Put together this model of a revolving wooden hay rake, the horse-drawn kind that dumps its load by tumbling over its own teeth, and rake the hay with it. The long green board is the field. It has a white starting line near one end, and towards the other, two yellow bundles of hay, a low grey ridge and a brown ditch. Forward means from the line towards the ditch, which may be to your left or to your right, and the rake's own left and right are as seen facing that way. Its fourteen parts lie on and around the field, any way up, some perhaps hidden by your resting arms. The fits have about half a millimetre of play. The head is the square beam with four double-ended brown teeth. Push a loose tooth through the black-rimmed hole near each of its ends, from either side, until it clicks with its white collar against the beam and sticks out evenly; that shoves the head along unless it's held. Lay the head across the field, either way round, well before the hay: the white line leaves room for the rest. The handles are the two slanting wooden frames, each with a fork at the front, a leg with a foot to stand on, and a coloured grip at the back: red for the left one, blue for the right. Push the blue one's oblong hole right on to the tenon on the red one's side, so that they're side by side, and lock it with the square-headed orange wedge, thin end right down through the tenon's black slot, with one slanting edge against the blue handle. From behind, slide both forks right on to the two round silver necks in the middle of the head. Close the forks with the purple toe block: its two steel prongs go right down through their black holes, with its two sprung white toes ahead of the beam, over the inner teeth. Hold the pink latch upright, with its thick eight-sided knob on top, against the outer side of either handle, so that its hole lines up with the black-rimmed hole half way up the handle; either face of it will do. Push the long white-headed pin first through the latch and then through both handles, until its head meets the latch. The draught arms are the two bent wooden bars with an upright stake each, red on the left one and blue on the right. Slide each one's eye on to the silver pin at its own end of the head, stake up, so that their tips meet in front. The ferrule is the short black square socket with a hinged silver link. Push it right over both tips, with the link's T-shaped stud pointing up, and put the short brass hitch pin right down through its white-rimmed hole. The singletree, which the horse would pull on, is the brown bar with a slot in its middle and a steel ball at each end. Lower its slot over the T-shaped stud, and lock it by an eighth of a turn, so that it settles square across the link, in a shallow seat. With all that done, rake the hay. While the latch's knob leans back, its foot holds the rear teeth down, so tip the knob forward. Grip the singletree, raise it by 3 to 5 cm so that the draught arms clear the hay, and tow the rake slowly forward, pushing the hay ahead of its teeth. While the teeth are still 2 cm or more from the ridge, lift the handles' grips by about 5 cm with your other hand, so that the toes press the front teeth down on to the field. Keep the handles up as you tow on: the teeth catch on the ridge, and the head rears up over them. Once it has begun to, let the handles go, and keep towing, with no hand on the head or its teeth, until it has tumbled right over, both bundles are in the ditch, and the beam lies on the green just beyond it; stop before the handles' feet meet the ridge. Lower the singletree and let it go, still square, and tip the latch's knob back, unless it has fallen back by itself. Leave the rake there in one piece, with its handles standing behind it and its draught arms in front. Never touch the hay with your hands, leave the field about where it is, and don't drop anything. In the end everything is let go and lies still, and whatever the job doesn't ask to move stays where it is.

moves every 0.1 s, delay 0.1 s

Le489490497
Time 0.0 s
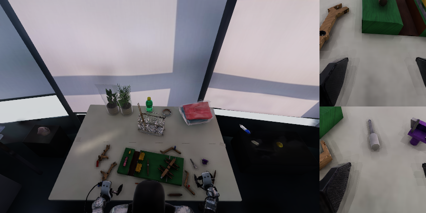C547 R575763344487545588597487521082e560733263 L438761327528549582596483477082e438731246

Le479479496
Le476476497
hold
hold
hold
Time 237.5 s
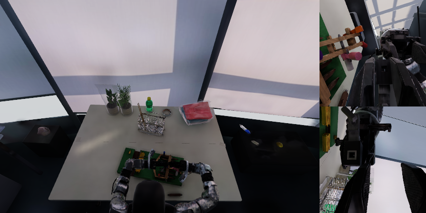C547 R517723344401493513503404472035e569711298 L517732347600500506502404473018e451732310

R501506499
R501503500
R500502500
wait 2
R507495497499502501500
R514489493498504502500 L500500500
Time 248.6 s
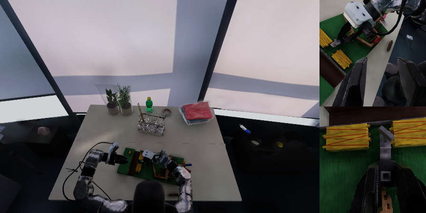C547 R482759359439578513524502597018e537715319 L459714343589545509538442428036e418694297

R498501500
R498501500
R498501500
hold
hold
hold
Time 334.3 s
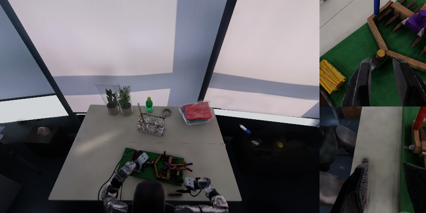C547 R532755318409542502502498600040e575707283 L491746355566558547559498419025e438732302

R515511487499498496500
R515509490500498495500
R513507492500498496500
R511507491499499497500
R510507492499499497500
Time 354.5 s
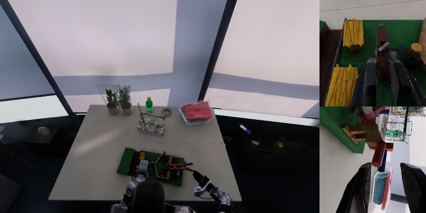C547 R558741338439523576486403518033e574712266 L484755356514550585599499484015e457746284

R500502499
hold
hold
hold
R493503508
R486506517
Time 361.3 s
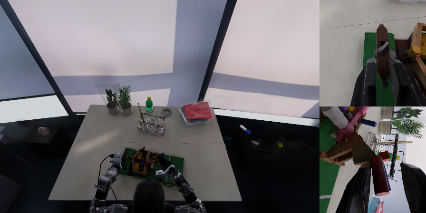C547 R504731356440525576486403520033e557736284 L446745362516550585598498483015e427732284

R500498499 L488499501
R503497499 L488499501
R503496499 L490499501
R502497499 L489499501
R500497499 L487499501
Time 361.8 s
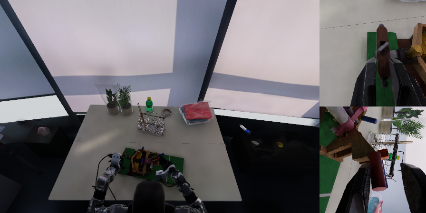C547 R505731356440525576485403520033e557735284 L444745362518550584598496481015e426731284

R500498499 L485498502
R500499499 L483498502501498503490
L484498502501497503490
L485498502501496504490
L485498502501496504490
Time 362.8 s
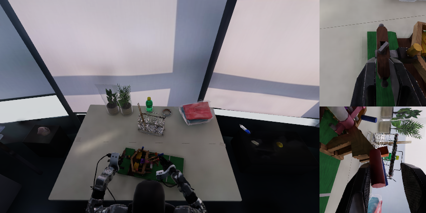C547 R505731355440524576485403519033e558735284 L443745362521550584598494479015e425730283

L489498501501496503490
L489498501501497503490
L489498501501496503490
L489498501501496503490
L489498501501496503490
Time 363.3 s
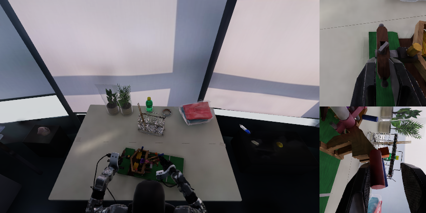C547 R505731355440524576485403519033e558735284 L442745362521550584598495479015e425730283

L490498501501497503490
L490498501501497503490
L490498501501497503490
L490498501501497503490
L489496501501497503490
L488495501501497503490
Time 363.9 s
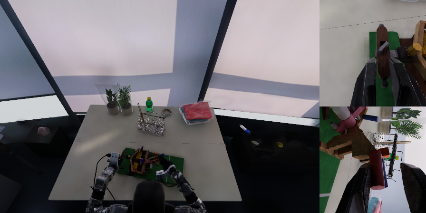C547 R505731355440524576485403519033e558735284 L442745362520550584598495479015e425730283

L487493501501497502490
L487492502501497502490
L490495501500497502490
L494497501
L496498500
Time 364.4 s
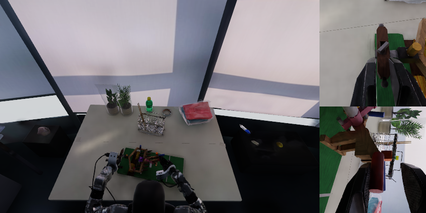C547 R505731355440524576485403519033e558735284 L440744363518550585598497481015e424729283

L496498500
L496498500
L496498500
L497499500
L498499500
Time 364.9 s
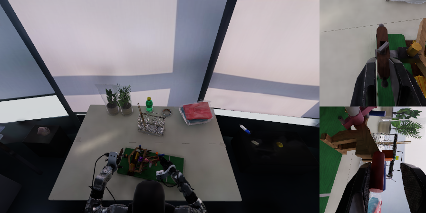C547 R505731355440524576485403519033e558735284 L439743363516550585598498482015e424729284

hold
hold
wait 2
R504509497 L500503500
R508519495 L500505500
R509527495 L500506500
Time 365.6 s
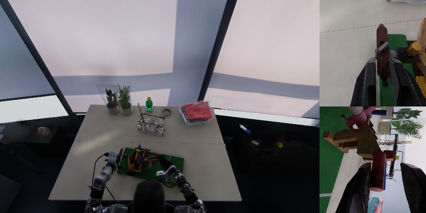C547 R506733355439524576486403520033e558735283 L439743363516550585598498483015e424729284

R508528498 L499506500
R505533500 L499505500
R504539500 L499504500
R505530497 L499503501
R507519494 L498503501
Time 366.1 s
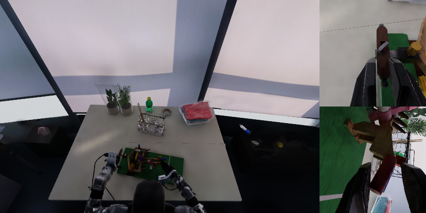C547 R509746353439524576487403520033e559735277 L438744363516550585599498483015e424729283

R514503484 L498503500
R521495476 L498502500
R518485477 L498502500
R510480485 L498502501
R505478492 L495502501
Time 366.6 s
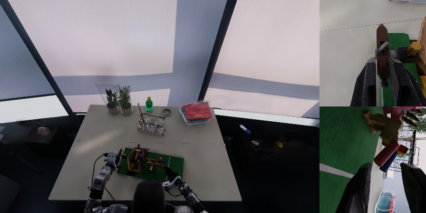C547 R515748345440526576484403520034e563731269 L437744363516550585598498483015e423728283

R504479495 L493502501
R503478496 L490501502
R503477497 L489501502
R504479498e508490500 L487501502
R504481498e508490501 L487501502
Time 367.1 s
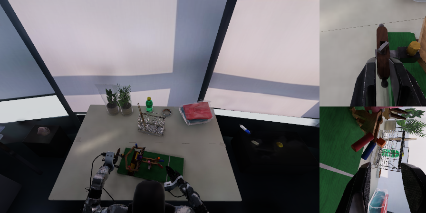C547 R516738343439524575485403518034e566728267 L433744364515550585599499483015e422727283

R503488499 L487501502
R502492500 L488500502
R502497500 L490500502
R502499500 L490500502
R502500501 L491500502
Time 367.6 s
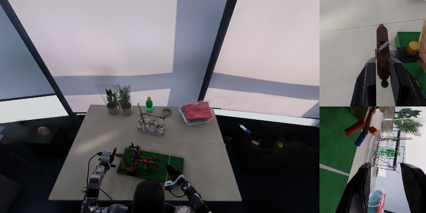C547 R517734343439523576485403518034e567726267 L427745365514551585599499485015e421725283

R502501501 L492499503
R502501501 L492499503
R502501501 L492499503
R502501500 L492500503
L491500503
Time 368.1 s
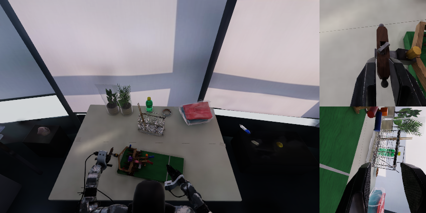C547 R517734343439524576485403518034e567726267 L421745365514551585599498485015e420723283

L490500503
L491500503
L492500503
L491499503
L491498503
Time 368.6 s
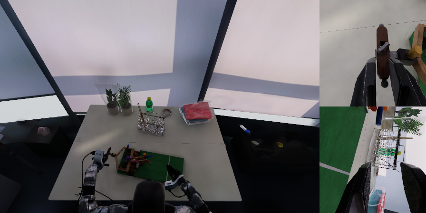C547 R517734343439524576485403519034e567726267 L417745366515551585599497484015e419722284

L492499503
L494500502
L494500502
L496499502
Re497504499 L499499502
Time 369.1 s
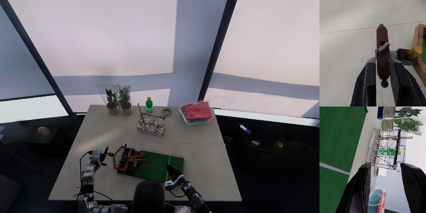C547 R517734343439524576485403519034e567726267 L412745367515550585599498484015e419721285

Re497504499 L502499501
L502499501
L502498501
L503498501
L502499501
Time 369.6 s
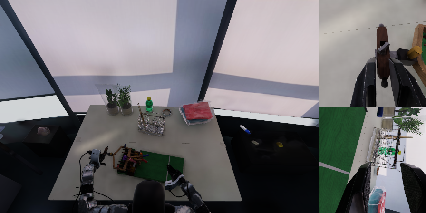C547 R517734343440524576486403519034e567726267 L412745367515550585599498484015e419720286

L502500501
hold
hold
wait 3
L499506500
L497511500500500499490
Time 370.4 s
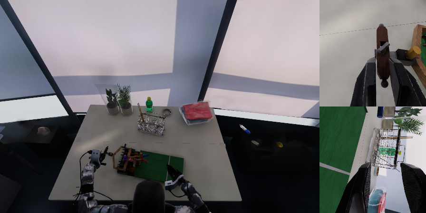C547 R517734343439524576486403519034e567727267 L412745367516550585599498483015e419720286

L496516501500500497490
L497518501499500496490
L497521500499500493490
L498522499498500491490
L498520499498500490490
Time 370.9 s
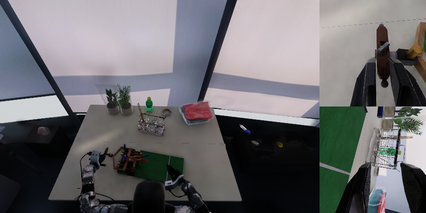C547 R517734343439524576486403519034e567727267 L411751368518549585598492483015e421722288

L499517499498500491490
L500514499498500492490
L500512499497501492490
L501509499498501494514
L501507498498500497514
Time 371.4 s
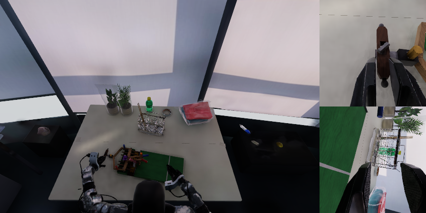C547 R517734343439524576486403519034e567727267 L410756368524548584597480484015e422723292

L502505498499500499512
L503504498
L503505498
L503505498
L502504498
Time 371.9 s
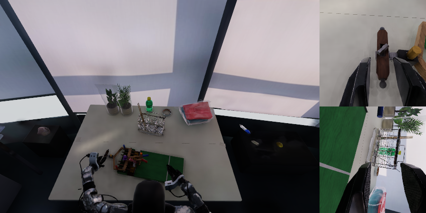C547 R517734343439524576486403519034e567727267 L410757368525548584596479484028e422723292

L500496493
L498489488
L495476480500500499506
L493465477502500499506
L511468484504506501494
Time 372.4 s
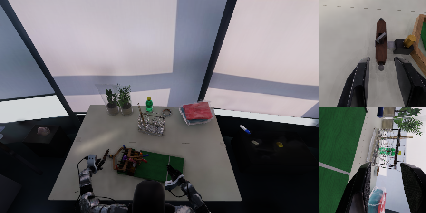C547 R517734343439524576486403519034e567727267 L408755362525551582596479484032e420722287

L530475495505511503491
L530484501505511503494
L531487500504511504489
L533488499504512505490
L528489499503511504495
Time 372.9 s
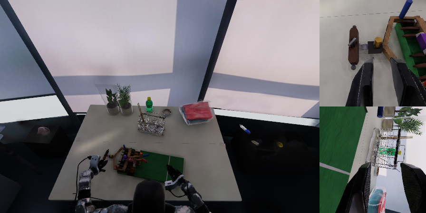C547 R517734343439524576486403519034e567727267 L419748358534550580594484470018e418720280

L529490499503511504492
L533492498503513504492
L530493498503511504500
L529494498502511504495
L527494498502510505500
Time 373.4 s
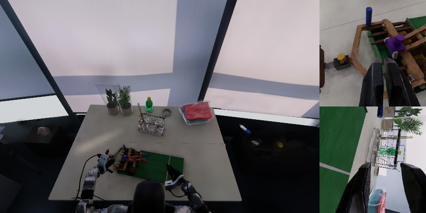C547 R517734343439524576486403519034e567727267 L433744357546548574587490452002e418720279

L527494498502510505500
L517495499502507503500
L513496499501505503500
L511496500501505503500
L512496500501505503500
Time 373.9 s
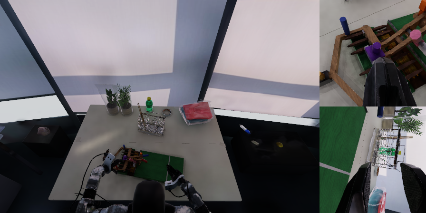C547 R517734343439524576486403519034e567727267 L443742356553549569581495441000e418720280

L510497500501504503500
L508498500501503502500
L507497500501502502500
L506497501501502502500
L506497500501503502500
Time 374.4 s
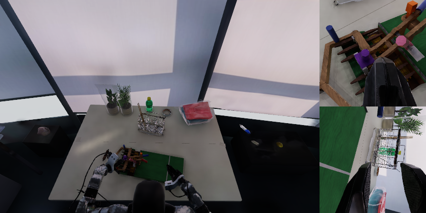C547 R517734343439524576486403519034e567727267 L448742356557550566577497436000e418719281

L505497501501502502500
L502498501
L500498501
L497498501
L497498502
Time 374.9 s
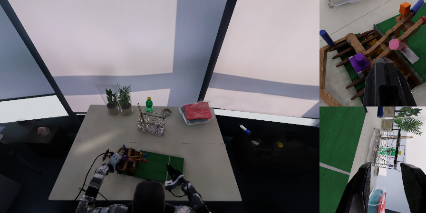C547 R517734343439524576486403519034e567727267 L450741355558550564575499434000e418719282

L497498502
L497499502
L497499501
L497499501
L498498501
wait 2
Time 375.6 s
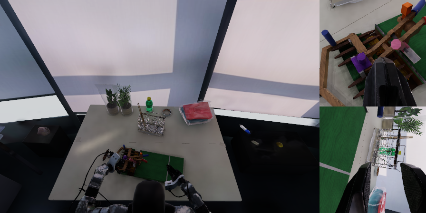C547 R517734343439524576486403519034e567727267 L450741356557550565575499434000e418719282

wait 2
L506505507
L512510514
L518512512
L519513505
L520508499
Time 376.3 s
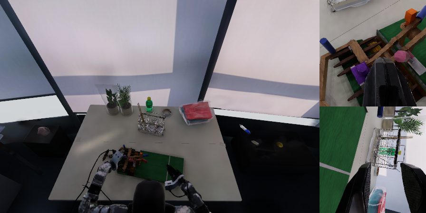C547 R517734343439524576486403519034e567727267 L453742360557549566576500435000e419721286

L522504497
L522502496
L523501496
L521499494500502498500
L518498493
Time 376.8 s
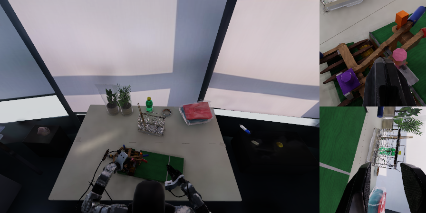C547 R517734343439524576486403519034e567727267 L460743360555551566576501435000e421723287

L506489487500501498514
L495481482499501499508
L485469475500501499527
L481461471500501498521
L489471479501501498513
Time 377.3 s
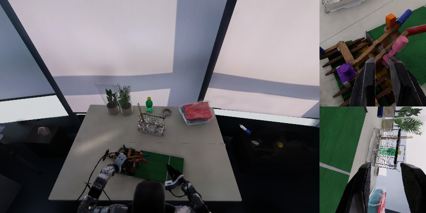C547 R517734343439524576486403519034e567727267 L457737353555552566576501436022e418720283

L497482491501502498500
L503493498
L502499499
hold
hold
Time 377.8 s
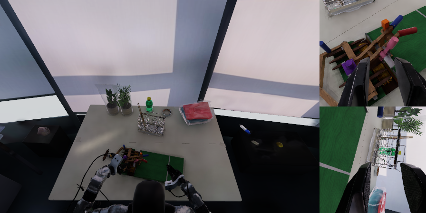C547 R517734343439524576486403519034e567727267 L455731349556550566576501434029e416716279

hold
hold
L486497499
L471494499
L464490500
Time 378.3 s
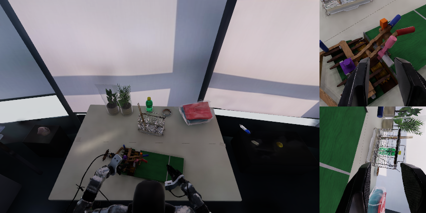C547 R517734343439524576486403519034e567727267 L454731348558551564575498434029e416716279

L461486502503499501500
L462486501503499501500
L462488501502499502500
L475492501
L479493501
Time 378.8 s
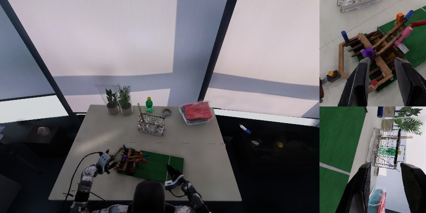C547 R517734343439524576486403519034e567727267 L439727348558550565575499434029e415711275

L481495500
L480495500
L483496500
L486496500
L488497500
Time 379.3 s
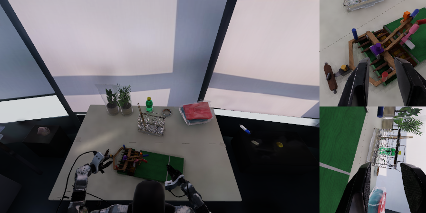C547 R517734343439524576486403519034e567727267 L432725349558550565575499434029e414709275

L489497500
L489497500
L489496501
L492497501
L495499500
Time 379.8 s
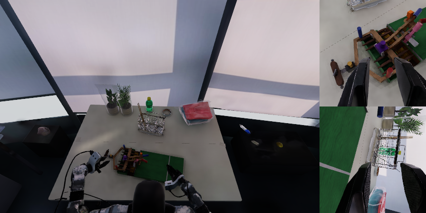C547 R517734343439524576486403519034e567727267 L428724349557549565576499435029e414708276

L498501500
hold
hold
hold
hold
hold
